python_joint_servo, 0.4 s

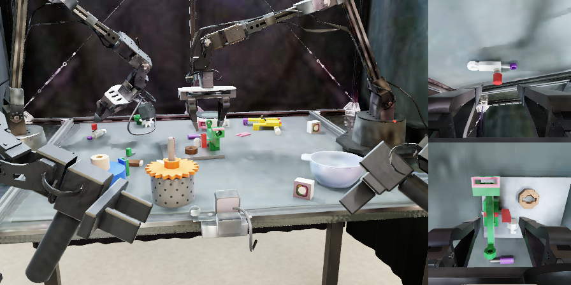R joints -8 26 -6 1 70 76, 55 -7 82, -1 0 -100, -11 99 0, 53. L joints 27 12 27 30 81 36, 217 293 70, 24 61 -76, -93 37 0, 46. Camera -1022 106 369, 95 -11 -30, -12 -99 0
right.servo_j([-0.139, 0.447, -0.106, 0.014, 1.225, 1.323])
right.gripper.move(0.053)
left.servo_j([0.471, 0.217, 0.478, 0.515, 1.421, 0.634])
left.gripper.move(0.046)

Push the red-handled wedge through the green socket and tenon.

right.servo_j([-0.149, 0.444, -0.104, 0.017, 1.229, 1.321])
right.gripper.move(0.054)
left.servo_j([0.475, 0.220, 0.481, 0.521, 1.432, 0.638])
